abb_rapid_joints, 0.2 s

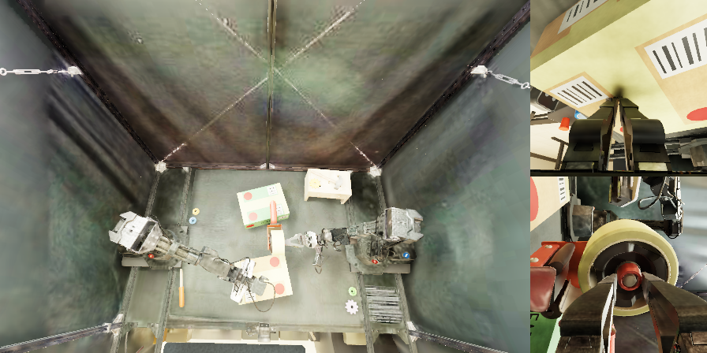R joints -13 3 66 -25 -76 -89, 0 -76 183, -20 98 7, -12 -9 99, 23. L joints -20 5 27 -1 26 1, -156 43 99, -18 -49 -85, 94 -35 0, 0. Camera -175 8 1137, 44 0 -90, 2 -100 1
T_ROB_R: MoveAbsJ [-13.1,3.5,66.1,-24.7,-76.4,-89.3], vmax, fine, tool0;
T_ROB_R: g_MoveTo 23.1;
T_ROB_L: MoveAbsJ [-20.2,5.5,26.6,-0.9,25.7,0.8], vmax, fine, tool0;
T_ROB_L: g_MoveTo 0.0;

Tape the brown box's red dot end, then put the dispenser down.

T_ROB_R: MoveAbsJ [-13.0,-0.2,66.0,-25.1,-72.7,-87.5], vmax, fine, tool0;
T_ROB_R: g_MoveTo 0.0;
T_ROB_L: MoveAbsJ [-20.3,5.9,26.3,-0.2,26.7,0.2], vmax, fine, tool0;
